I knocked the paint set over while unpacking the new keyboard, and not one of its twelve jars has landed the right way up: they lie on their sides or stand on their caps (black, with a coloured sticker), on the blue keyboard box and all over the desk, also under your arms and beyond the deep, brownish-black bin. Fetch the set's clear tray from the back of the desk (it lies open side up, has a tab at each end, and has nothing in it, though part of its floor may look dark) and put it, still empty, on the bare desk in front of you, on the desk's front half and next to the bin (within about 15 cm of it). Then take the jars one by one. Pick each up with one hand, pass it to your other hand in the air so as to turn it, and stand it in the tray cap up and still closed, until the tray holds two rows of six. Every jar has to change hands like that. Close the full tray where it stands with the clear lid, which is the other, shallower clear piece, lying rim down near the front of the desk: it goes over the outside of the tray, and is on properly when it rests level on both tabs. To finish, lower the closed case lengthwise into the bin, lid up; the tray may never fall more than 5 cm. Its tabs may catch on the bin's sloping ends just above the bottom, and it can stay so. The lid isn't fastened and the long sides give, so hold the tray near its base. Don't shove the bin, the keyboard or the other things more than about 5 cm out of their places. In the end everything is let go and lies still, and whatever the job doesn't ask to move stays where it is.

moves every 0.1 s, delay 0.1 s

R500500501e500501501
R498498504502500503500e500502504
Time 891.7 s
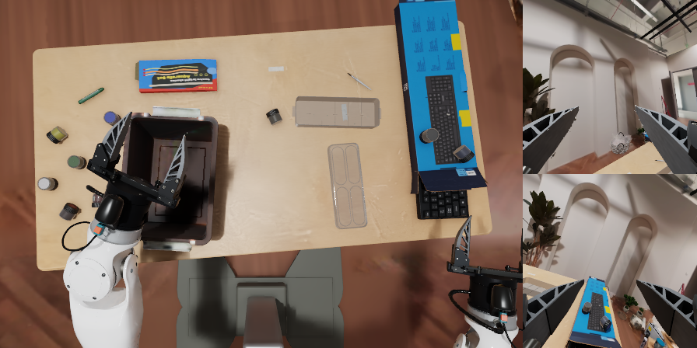C585 R612654242505490599592462491084e578663105 L464625279542469585590505458084e436670149

R496496509504500507500e500504508
R495495513506500511500e500506512
R494494517508500514500e500508516
R492494521509500517500e500509519
R491494525509500519500e500509523
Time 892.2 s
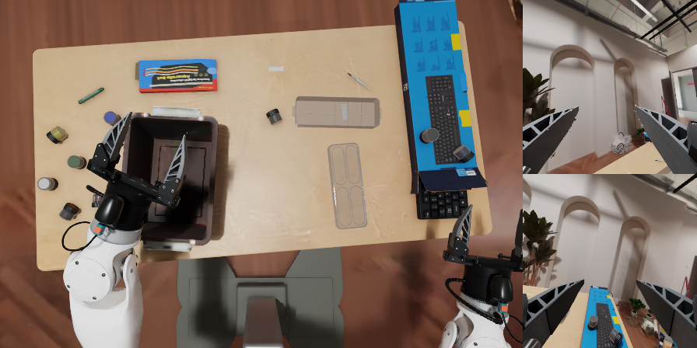C585 R610652248509481598597481488084e577665110 L464625279542469585590505458084e436670149

R490495528509500521500e500510526
R489496531509500524500e500509530
R487500534507499526500e500509533
R484503538506499527500e500507535
R481507541504499528500e500506538
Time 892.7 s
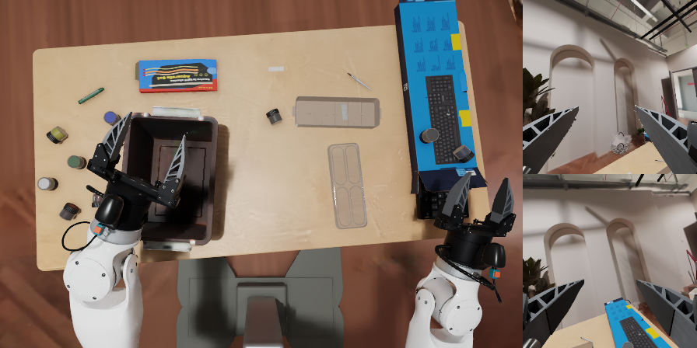C585 R605651266522472593594532488084e577670127 L464625279542469585590505458084e436670149

R475512543502498529500e499504540
R471515544500498529500e499501541
R466519546496497528500e500499542
R461522546493496526500e500496543
R456525543491496525500e500493543
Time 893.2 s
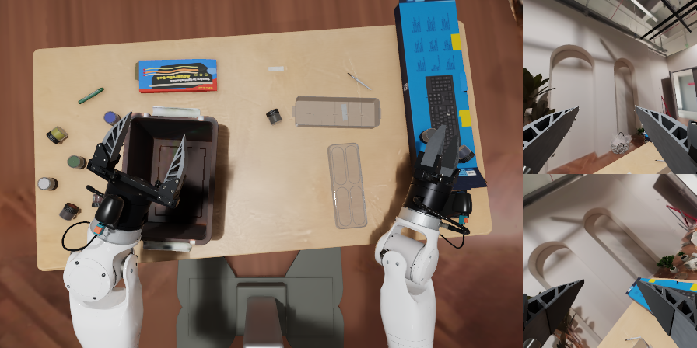C585 R590661289530490595563576488084e577670148 L464625279542469585590505458084e436670149

R452528540489496523500e500490543
R449529536487495520500e500487542
R450531530484495518500e500484541
R453531523482496516500e500482540
R457529517481497513500e500479538
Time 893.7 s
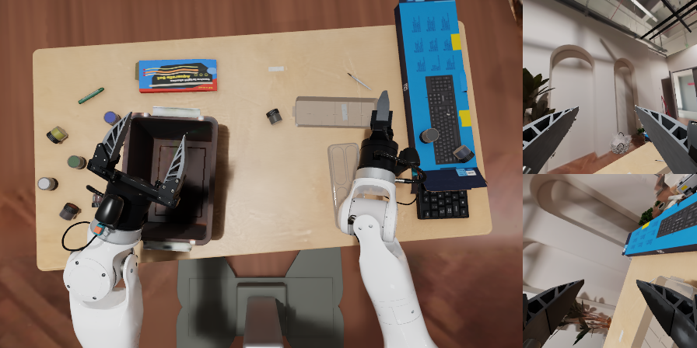C585 R567677305522523595533590471084e577664167 L464625279542469585590505458084e436670149

R462528511481498510500e500477536
R469527505481499508500e500476534
R476525500480500507500e500475531
R484521497481501505500e500473529
R492516494482503503500e501473526
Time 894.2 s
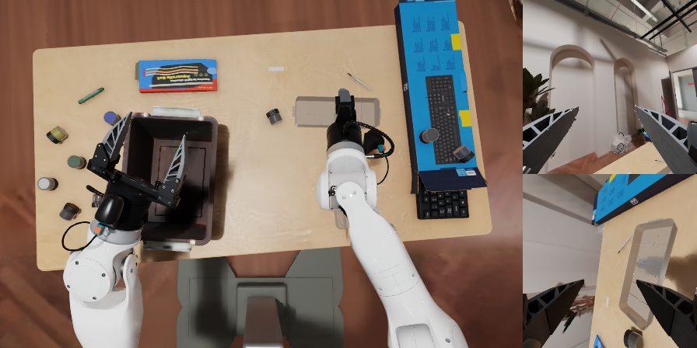C585 R548693307511562577515576437084e577651186 L464625279542469585590505458084e436670149

R499513491482504502500e500474523
R502508491484504502500e501475520
R507505490486505501500e501476517
R510502490487505501500e501477514
R510500491488505501500e501479512
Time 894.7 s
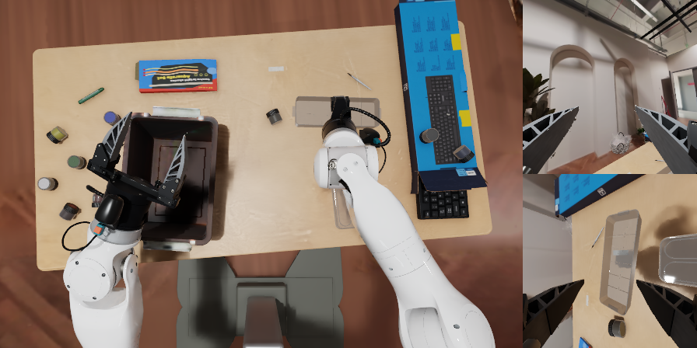C585 R548699301513583554506554416084e578639196 L464625279542469585590505458084e436670149

R511497492490505501500e501481510
R509496493492505501500e501484508
R509496494494504500500e501487506
R507497496496503500500e501491504
R505498498498502500500e501495502
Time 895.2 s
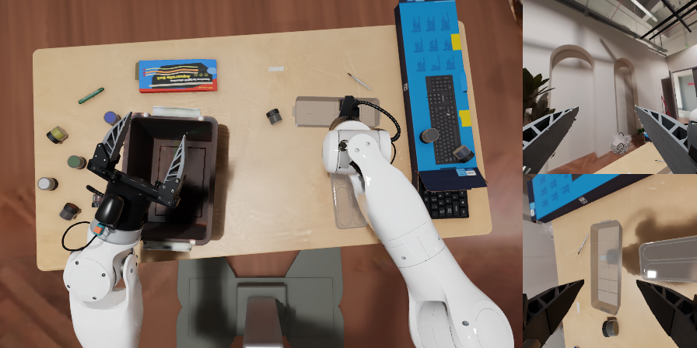C585 R551698297514590541499542409084e578631200 L464625279542469585590505458084e436670149

R503499499e500498501
R502500499
hold
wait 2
R501507501499500500460
R500513502500500501460
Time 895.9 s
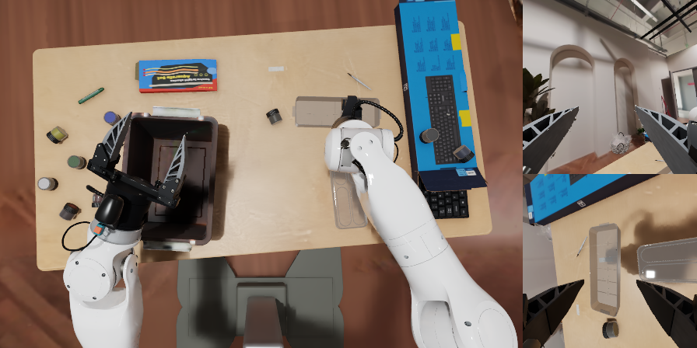C585 R552698297515590540498541409076e578631200 L464625279542469585590505458084e436670149

R499528504500499502460
R498541505500499502475
R500539503500500501488
R500530502
R500517503
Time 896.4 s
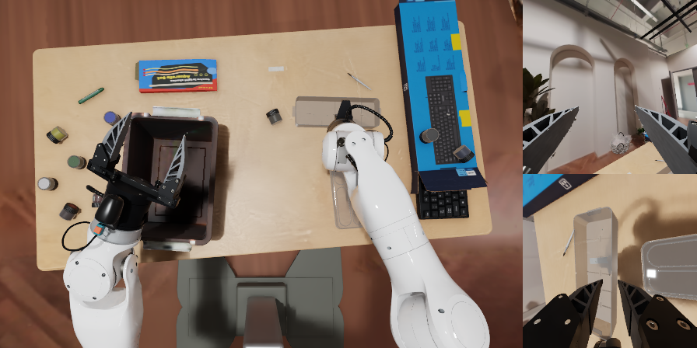C585 R552712300512590541498542409027e571635200 L464625279542469585590505458084e436670149

R499510501
R499504501500500500474
R499501500500500500474
R498500500500500501488
R499500500
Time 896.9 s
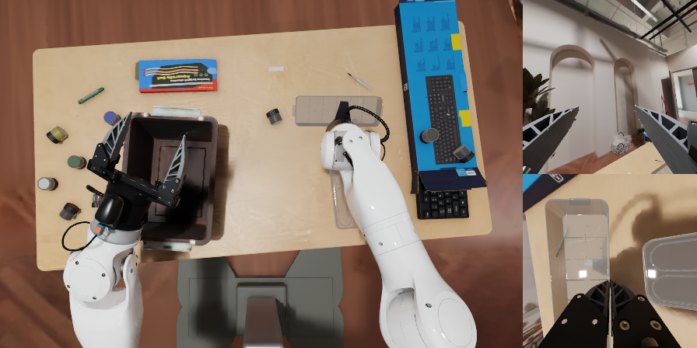C585 R552716300513590541498541409001e567636201 L464625279542469585590505458084e436670149

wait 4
R500499500
R500497500
R500491500
R500485500
R493475493500494498499
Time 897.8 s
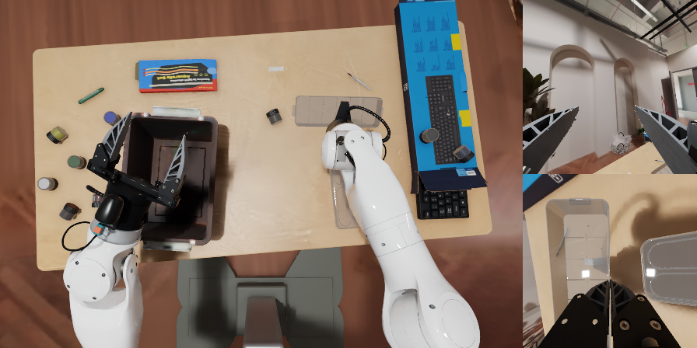C585 R552714300512591540497541409001e570635200 L464625279542469585590505458084e436670149

R487468486499489497499
R481473479498480496499
R479481474497474495499
R476489467496472495499
R474491464496473495499
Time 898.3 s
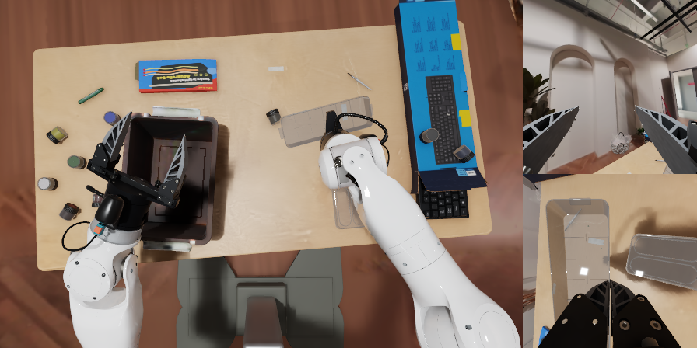C585 R543704288504593537529535411001e582633198 L464625279542469585590505458084e436670149

R472496461496473495499
R471498461496473495499
R473501462496473495499
R474502463496473495499
R478504468495472494499
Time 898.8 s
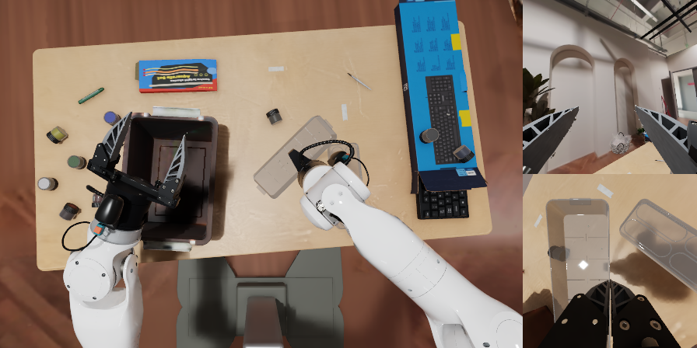C585 R528703268495596528572523434001e588631195 L464625279542469585590505458084e436670149

R480506472496472495499e496490507
R485507480496472495499e495489508
R491508485495472494499
R496508494496476495499
R498507498497479496499
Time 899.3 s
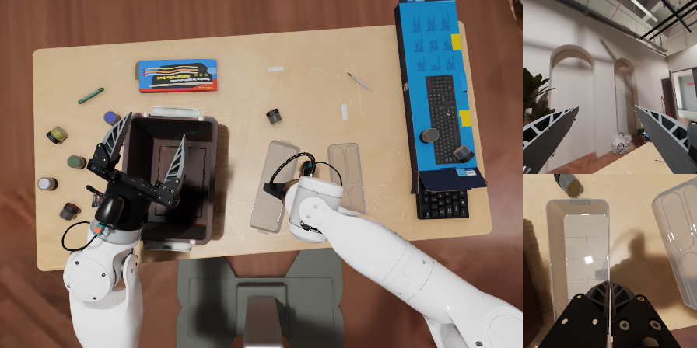C585 R520708255493599515597511478001e585628198 L464625279542469585590505458084e436670149

R501504501499487497499
R500502502499492499499
R500501502500496499499
R500499503
R499499502
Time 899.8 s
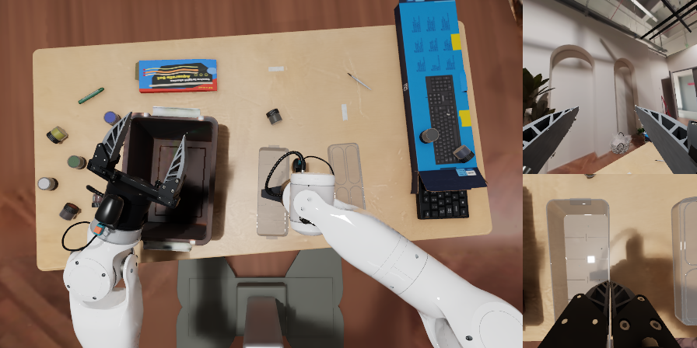C585 R520710255493599510600507496001e583627200 L464625279542469585590505458084e436670149

R499498502
R500498502
R500499502
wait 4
R501502501500500499499 L496503495
R501505501500499497499 L492506490
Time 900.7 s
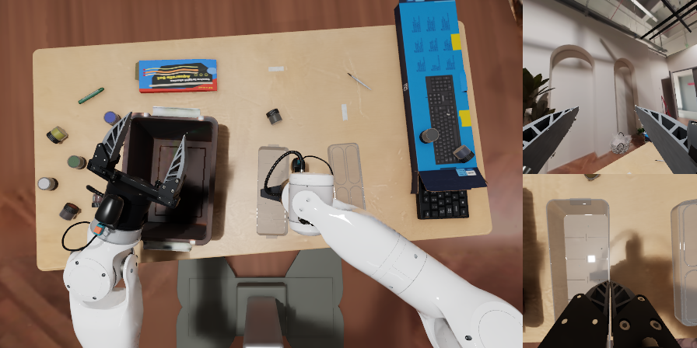C585 R520710255494599511600506497001e582627200 L463625279542469585590505458084e436670148

R501509502499499496499 L479516487495498501470
R501511503499499497499 L467525485491496502470
R502511502 L457533485486494502483
R501510499 L451538486482493502500
R500507498 L447538487484494503500
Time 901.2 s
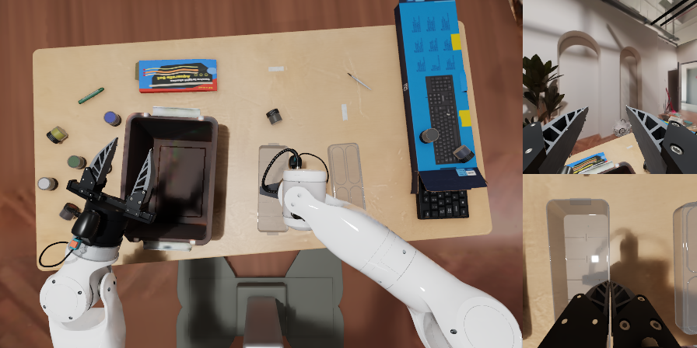C585 R521714257498599511600502498001e579628201 L449637273537484592593500463055e431669138

R500505498 L446538488485494503500
R500503498 L445542489485494503500
R500502498 L446541489486494503500
R500499498500500500516 L445542490486494502500
R500497498500500500516 L446541490487495502500
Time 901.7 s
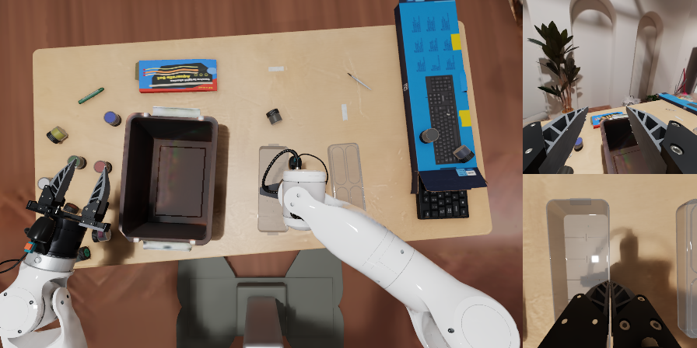C585 R521715256498599511600502498005e579628201 L418659267526514595596496474055e421664130

R500491499500500500511 L445542490487495502500
R499485501 L445542490486494502500
R491475503500502507534 L446541491486494502500
R485468503500503514534 L447541491486494502500
R478464506501505521520 L447540492484494502500
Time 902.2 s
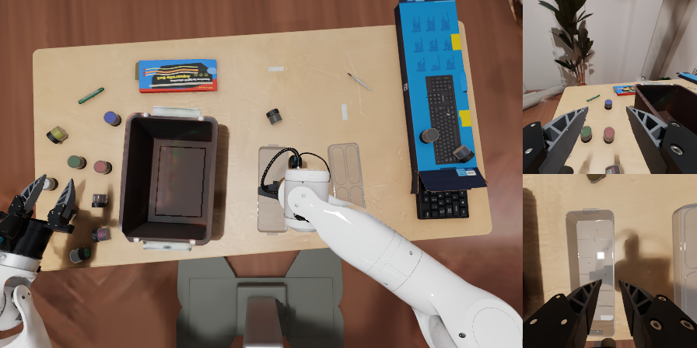C585 R518707257492599511600509496038e581627200 L393679263517536592598494484055e412659131

R472464507500506526500 L449540492482494503500
R467465507500506526500 L455536493479492504500
R464465507500506525500 L462535494477491503500
R459464507500505525500 L476522498480492503500
R459464509500506524500 L487513500482493503500
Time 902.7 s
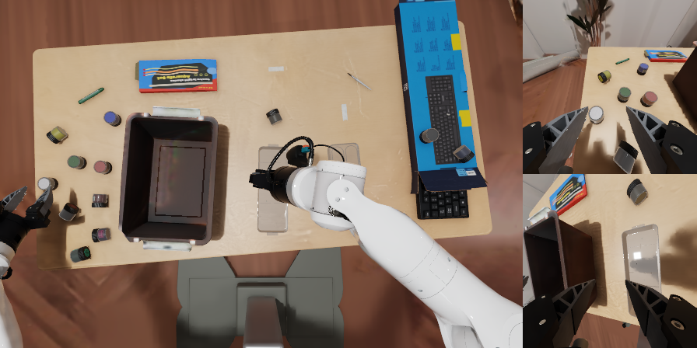C585 R500688261450585515585552487049e588627197 L371700258503568573600496500055e404652140

R458465508500506524500 L496505502488496503500
R456465507500505525500 L499501503493497502500
R457468506500505525500 L500500501496499501500
R459470507499506525500 L500499502
R464475506499506526500
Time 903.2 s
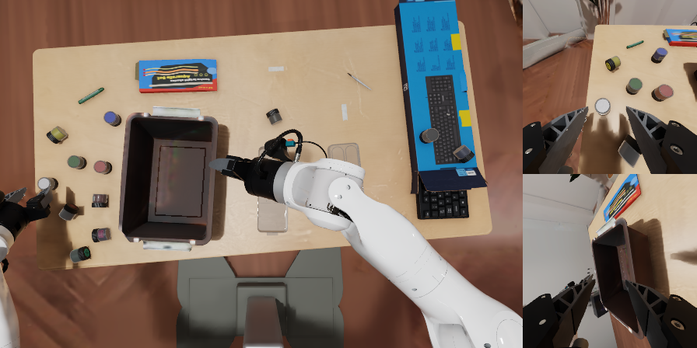C585 R478668266419554524551584481049e586633195 L369703258496579561600500506055e402649147

R467477505500506527500 Le495495498
R474485503500506527500 Le494494497
R479489501499506527500 L497500498
R487497500498505523500
R491499499499504520500
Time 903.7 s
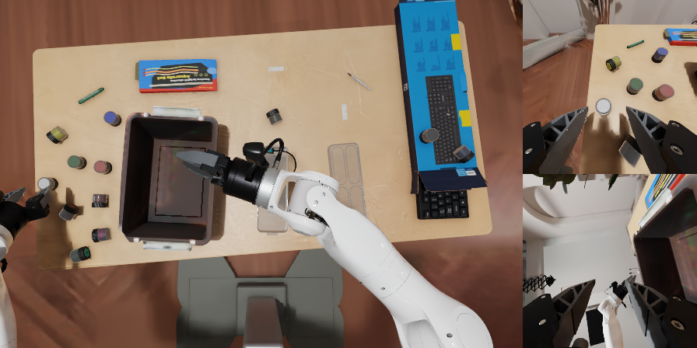C585 R462657269406505534497598479049e578646191 L369702258496580560600501506055e401648147

R495500500500503513500
R497502499499502508500
R499500500499501504500
R500502499
hold
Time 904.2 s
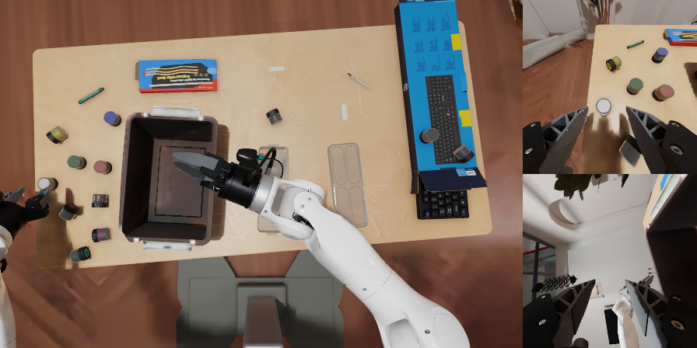C585 R461657269408492537483596480049e574651188 L369702258496580560600500506055e401647147

hold
hold
L500505501
L499510503
L497520506
L495528509
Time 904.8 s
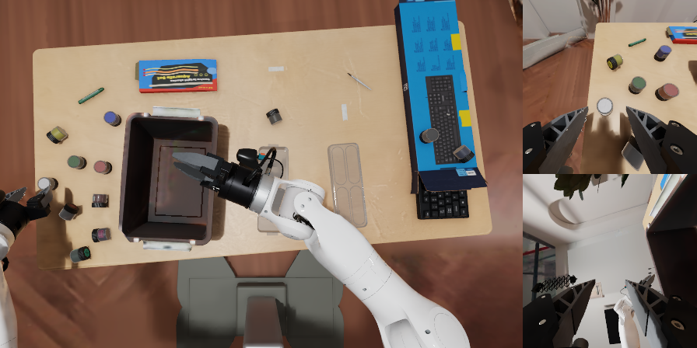C585 R461657269408492537483596479049e574651188 L368705259495579561600501506055e401648148

L498526508
L500519507
L501511506
L502507504
L502502503501500499460
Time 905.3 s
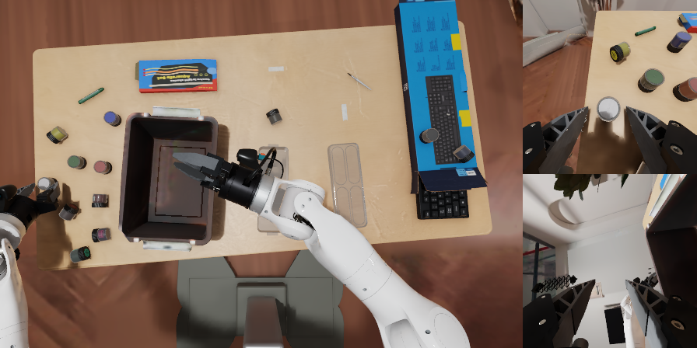C585 R461657269408492537483596479049e574651188 L366715262495580560600501506055e403649154

L503501502500500499460
L503500501500500499460
L503500501500500499469
L502500501500500499469
L502500501500500500469
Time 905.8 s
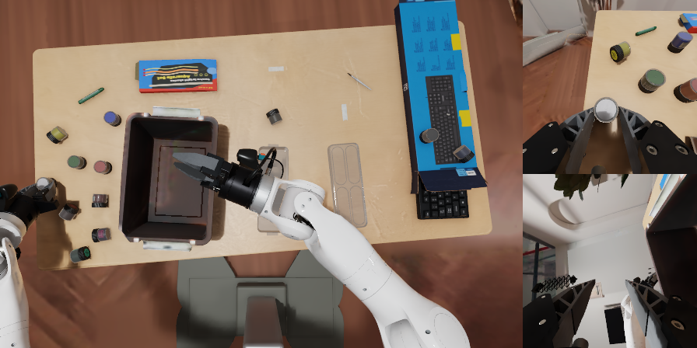C585 R461657269408492537483596479049e574651188 L366716262496580560600500507032e404649154

L502499501
L501498501
L500494500
L500490500
L503479500504501495490
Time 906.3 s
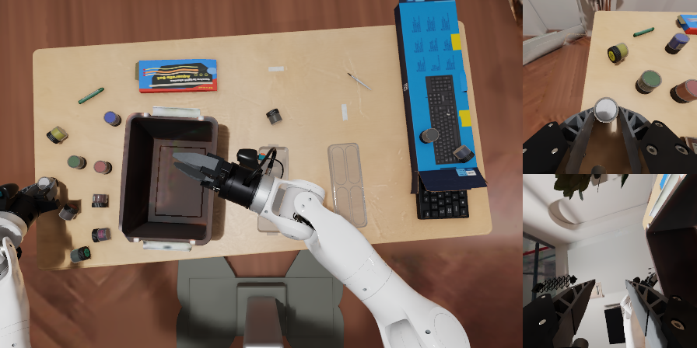C585 R461657269408492537483596479049e574651188 L367714262496580560600500506032e403648153

L507471499507503491490e489491485
L513466496511504486490e489491480
L521466495514505481490
L527467492514505480490
L532465492514505481490
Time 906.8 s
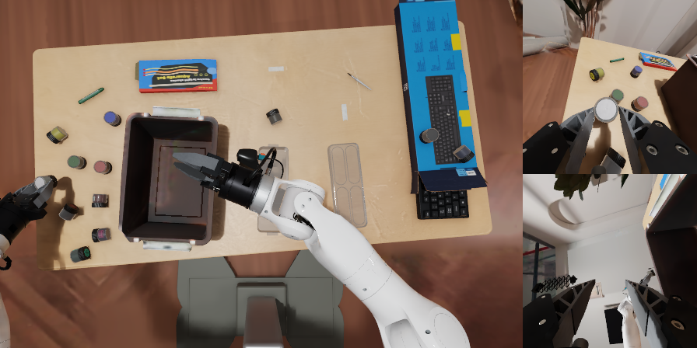C585 R461657269408492537483596479049e574651188 L378697261524562575595469495032e401648145

L539465492513506481490
L541465491513505481490
R505501497 L542465492513505481490
R510502494 L543465491513505481490
R495502487502495500500 L542464492513505481490
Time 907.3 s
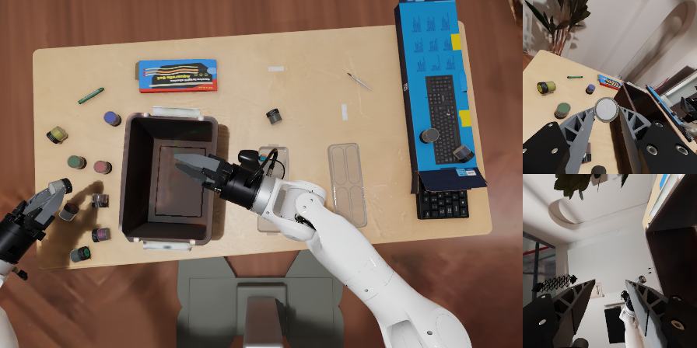C585 R463657267408492537483596479049e573651188 L400677257549529582577441475032e406654136

R477500481503490500500 L542465492513505481490
R456499479503488500500 L540466493514506480490
R445498481503489500500 L538466493515506479490
R448497483503490500500 L530470495513505482490
R458497486503490500500 L525473496511504484490e514509501
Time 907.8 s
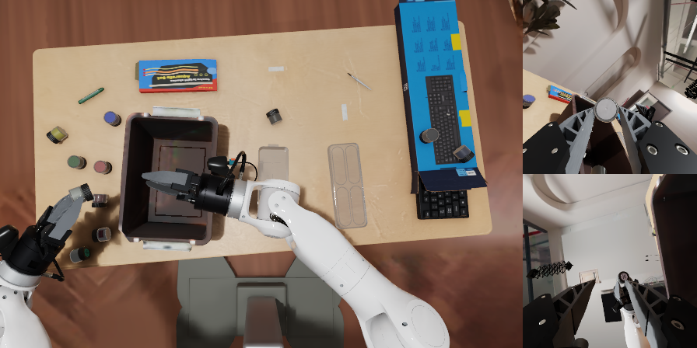C585 R445657258402490520487597481049e564650191 L418661253560492580551427454032e415661133

R474498492503493500500 L516481498508503489490e508505501
R485498496502495500500 L511491498505502494490
R494500500 L504495500502501497490
R497499501 L502498500
hold
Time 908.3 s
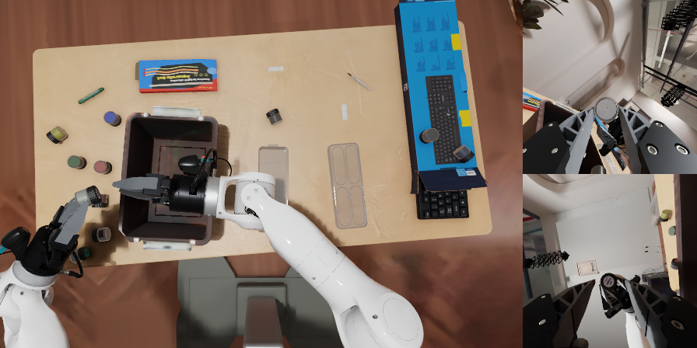C585 R435656255401490510488598482049e553647195 L424654252560475576538425445032e420664134

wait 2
R492498497
R486496495
R480494492
R477494492
R483495493
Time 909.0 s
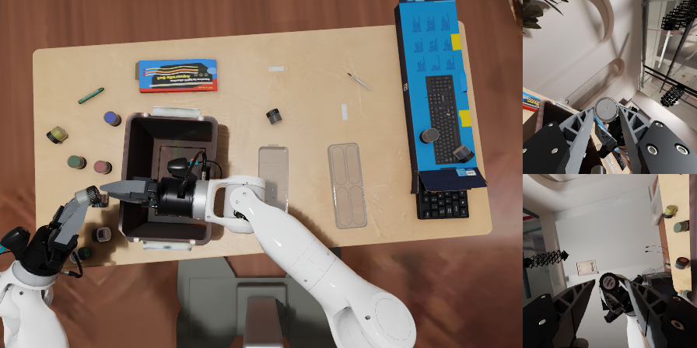C585 R429655253401490510488598483049e550646195 L424654252561475575537425445032e420664134

R491498496
R497500499500500500460
R499500500500500500460
R500500501500500500465
R500500501500500500469
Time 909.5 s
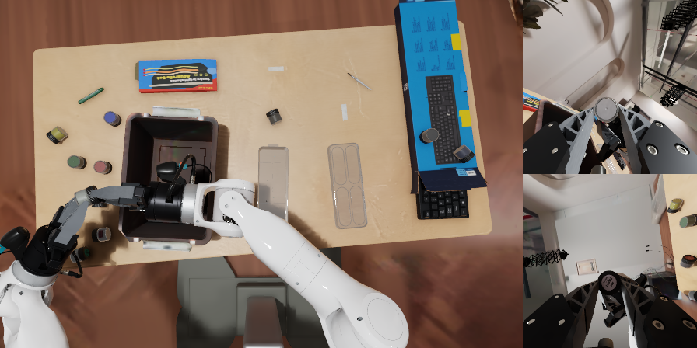C585 R425654251401490509488598483032e547646195 L424654252561475575537425445032e420664134

R500500501500501500469
R500500501500501500469
hold
hold
R507501503 L501501500500500500523
R513501506 L501501500500500500523
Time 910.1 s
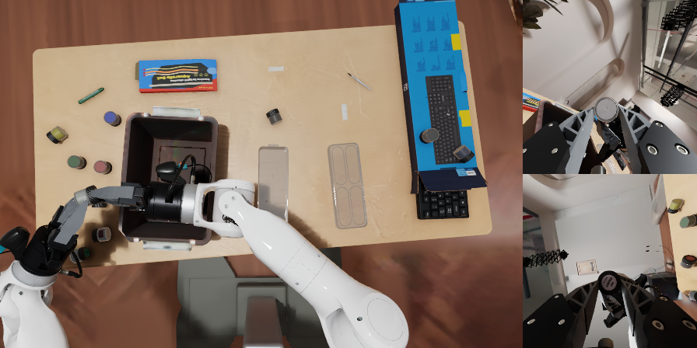C585 R425654252401490510488598483032e548646195 L424654252561475575537426445034e419664133

R526500510504499494490 L495503496500499500519
R533498510508497489490 L491505491
R541497515513496485490 L482513487498501506500
R543501514516495481490 L475520485497502512500
R548505516516495480490 L469526486495503518500
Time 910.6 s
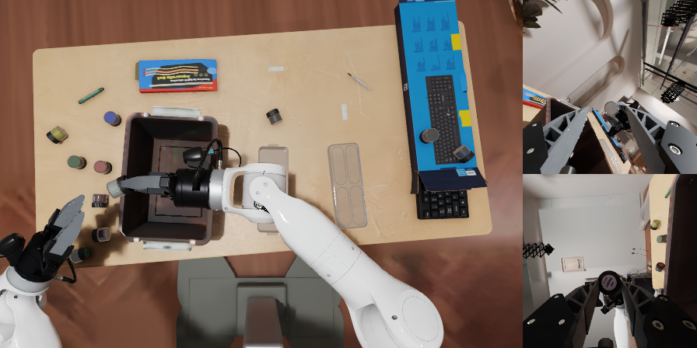C585 R441655257400508505508600496032e560641199 L420657248563478574541428444054e416661132

R550509516515495481490 L467531488492505523500
R552516517515495481490 L464534490492505525500
R553520517514495482490e525472506 L462536492493505524500
R552524517513496483490e522474504 L461538493493504523500
R553530517513497482490 L461537494494504523500
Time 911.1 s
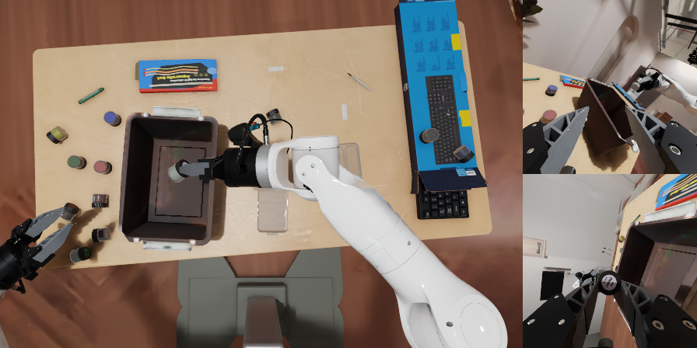C585 R468663265409541503540588524032e574628202 L402675242571515568563444447054e400647136

R549533515512496482490 L463537495494505522500e482474522
R547534515512496483490 L463536496493505523500e486476523
R544536515513496483490e510483501 L465534496493505525500
R544539514514496482490e508483502 L470530498494505525500
R540540512515495479490 L477525499493505525500
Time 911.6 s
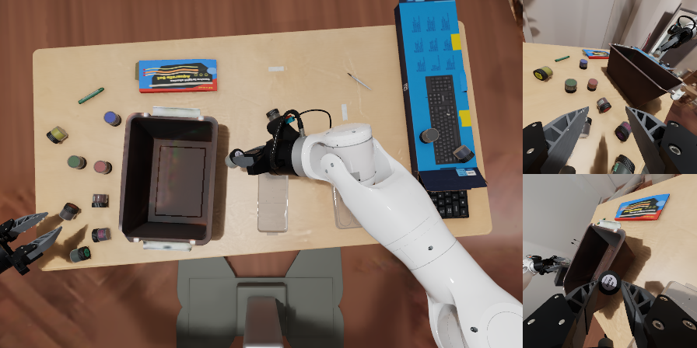C585 R493681273426567510563562547032e581621203 L384695240562553558577470444054e393637145

R535539509514495479490 L483521499493505525500
R524532506515495479490 L491514499495506522500
R519528505516495478490 L497511497495505519500
R508518501514494482490e497490503 L499506498496503513500e494487493
R503511499512494484490e495489504 L501503498497503508500
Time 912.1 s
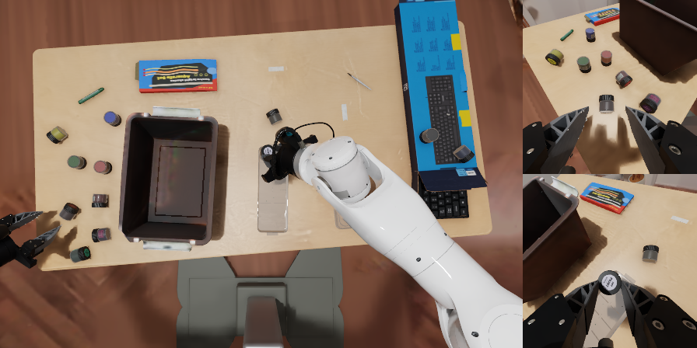C585 R508699278456585527575518564032e582617203 L378703240540579547580496440054e390631144

R501505499508496488490 L499502498498501504500
R498502498505498494490
R499501499502499497490
hold
hold
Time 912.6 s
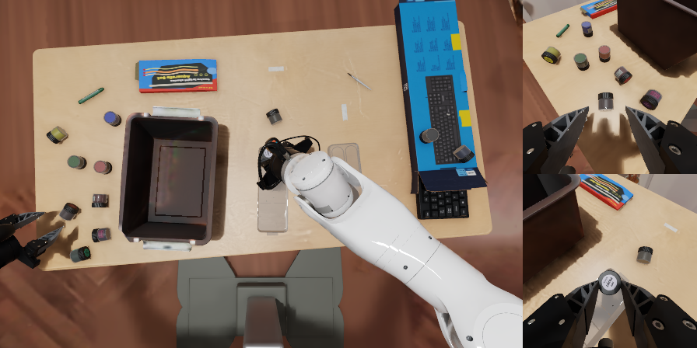C585 R509702278467588535573500568032e581615204 L378704239537582545579499438054e389629143

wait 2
R500501500
R500503500
R500508501 L501505502
R500513500 L502510503500499499500
R499518500 L505521507499497498500
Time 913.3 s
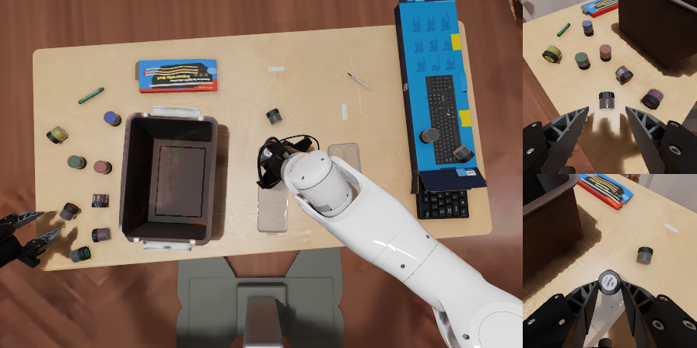C585 R509703279467588535573500568032e580616204 L378705239536582545579499439054e390630144

R499519501 L506528509499496498500
R499516501 L507525509
R499513501 L505519507
R499508500 L503511505
R500506499 L503507503
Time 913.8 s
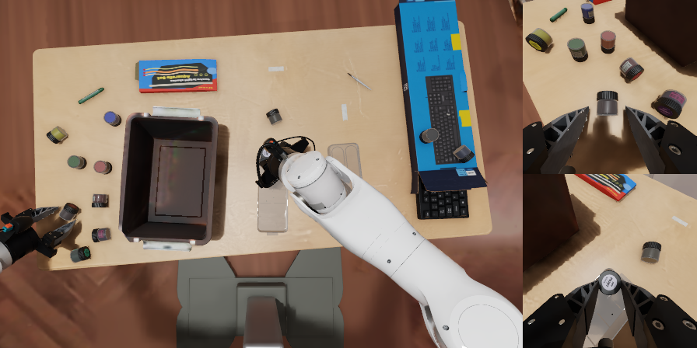C585 R508710280467588535573500568032e576619205 L380716242536582545581496442054e394636149

R500503500 L501503502500500500460
R500502499 L502502501500500500460
R500502499 L501501501500500500461
R500502499 L501501500500500499469
R500502499 L501501500500500499469
